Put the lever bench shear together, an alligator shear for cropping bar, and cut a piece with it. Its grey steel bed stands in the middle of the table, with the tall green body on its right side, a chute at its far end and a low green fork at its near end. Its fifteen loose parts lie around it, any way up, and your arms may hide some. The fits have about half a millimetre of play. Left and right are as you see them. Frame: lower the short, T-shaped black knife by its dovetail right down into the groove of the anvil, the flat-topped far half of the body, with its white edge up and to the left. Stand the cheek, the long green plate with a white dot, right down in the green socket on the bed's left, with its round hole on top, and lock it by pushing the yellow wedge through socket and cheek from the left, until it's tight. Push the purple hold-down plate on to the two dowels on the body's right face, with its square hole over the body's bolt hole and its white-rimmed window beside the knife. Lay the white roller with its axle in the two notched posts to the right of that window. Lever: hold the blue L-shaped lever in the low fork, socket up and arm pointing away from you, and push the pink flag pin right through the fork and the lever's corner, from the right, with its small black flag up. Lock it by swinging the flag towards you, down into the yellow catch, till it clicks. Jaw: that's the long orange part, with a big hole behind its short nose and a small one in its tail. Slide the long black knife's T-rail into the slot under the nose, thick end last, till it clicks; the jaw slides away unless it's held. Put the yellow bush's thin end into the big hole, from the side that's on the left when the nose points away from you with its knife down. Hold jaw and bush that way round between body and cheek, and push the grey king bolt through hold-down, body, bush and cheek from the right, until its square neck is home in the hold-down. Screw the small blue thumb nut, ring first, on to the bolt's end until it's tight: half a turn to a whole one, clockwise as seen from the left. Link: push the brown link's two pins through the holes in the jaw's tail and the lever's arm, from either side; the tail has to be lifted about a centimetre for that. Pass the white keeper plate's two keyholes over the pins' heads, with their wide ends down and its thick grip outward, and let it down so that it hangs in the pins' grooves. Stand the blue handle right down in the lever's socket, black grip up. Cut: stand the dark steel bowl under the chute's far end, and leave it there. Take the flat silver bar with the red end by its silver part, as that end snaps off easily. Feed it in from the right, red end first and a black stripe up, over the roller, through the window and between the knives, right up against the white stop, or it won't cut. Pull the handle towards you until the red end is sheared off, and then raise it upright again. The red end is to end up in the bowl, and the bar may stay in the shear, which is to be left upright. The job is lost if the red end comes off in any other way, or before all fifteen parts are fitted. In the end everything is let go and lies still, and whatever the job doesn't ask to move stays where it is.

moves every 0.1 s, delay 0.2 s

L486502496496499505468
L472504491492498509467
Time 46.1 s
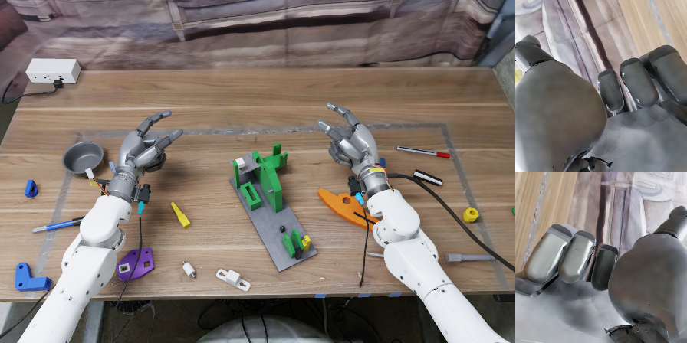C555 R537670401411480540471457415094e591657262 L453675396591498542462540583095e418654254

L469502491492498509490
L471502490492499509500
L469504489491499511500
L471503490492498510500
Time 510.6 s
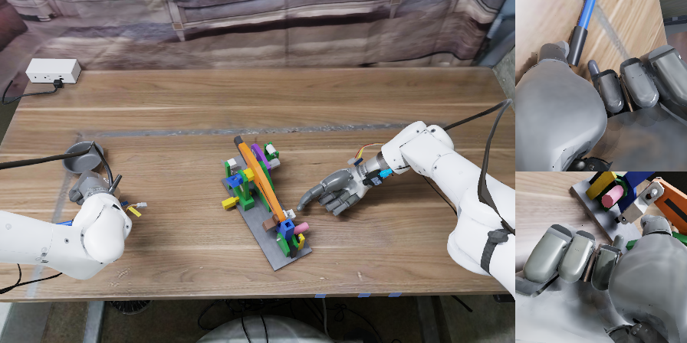C555 R527701363423503437508401485032e580622308 L400710358428567483476500597034e401597291

L496507497
L497506498
L497506499
L497506499
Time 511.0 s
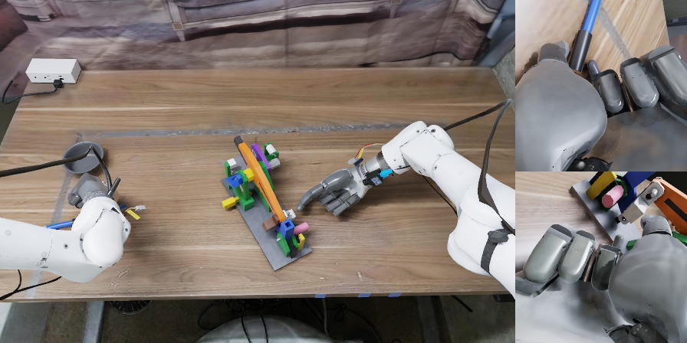C555 R527701363423503437508401485032e580622308 L398713358428567482475500597034e401600289

L498504499500500500465
L500500500500500500465
L500500500500500500488
L500500500500500500488
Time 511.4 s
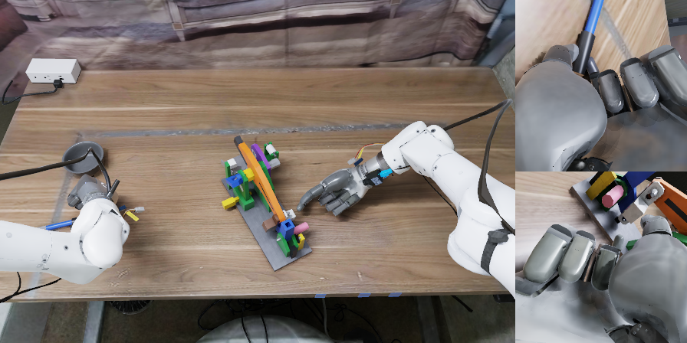C555 R527701363423503437508401485032e580622308 L397714358428567482475499597015e400601289

L500500501500500500488
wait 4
L510481498499503497490
L520461497497505493490
L527461499496507490490
L531471500496508489490
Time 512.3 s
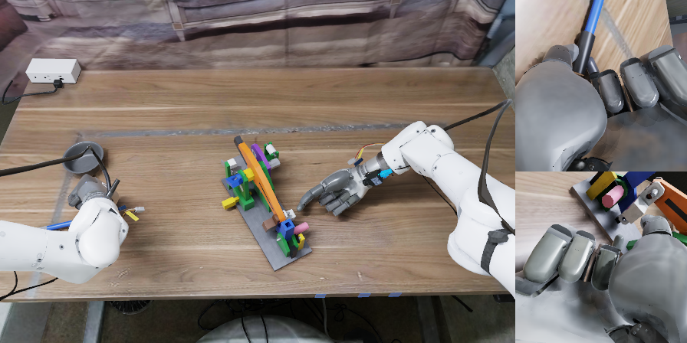C555 R527701363423503437508401485032e580622308 L400711357430569482478502597015e399598287

L527482497496507491490
L527483498497506491490
L530482497496507489490
L528483498496507490490
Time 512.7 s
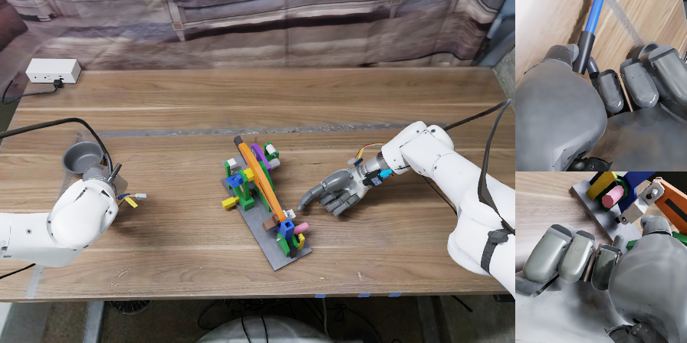C555 R527701363423503437508401485032e580622308 L411701356438577485489511599015e393587281

L527481500497507490490
L531481499496507489490
L528482500497506491490
L528481501497507491490
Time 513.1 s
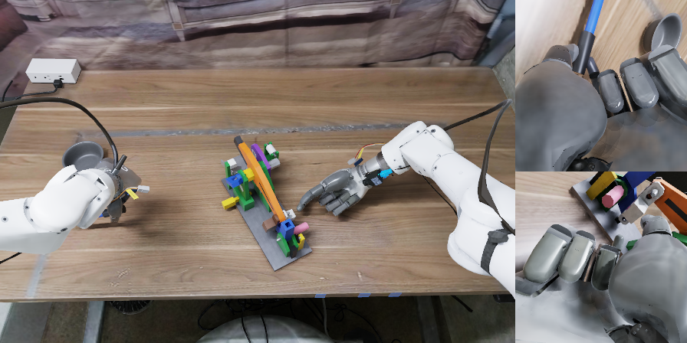C555 R527701363423503437508401485032e580622308 L423696354449585484501518598015e390583275

L531481498496508489490
L526482500497507490490
L525482501497507491490e501487501
L528482500496507490490e503486504
